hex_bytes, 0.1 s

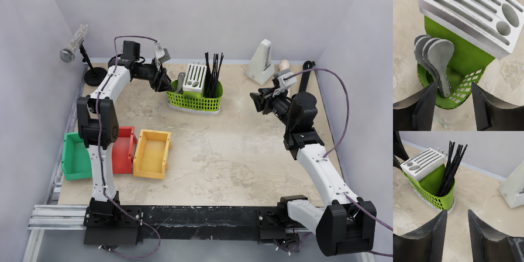R 208 696 518, -50 10 86, 87 1 50, 30. L -103 822 655, 87 44 21, 31 -18 -93, 45. Camera 975, 0 88 47, 100 0 0

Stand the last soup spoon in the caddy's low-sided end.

800800800800800800A517D57E976187F7C077086D
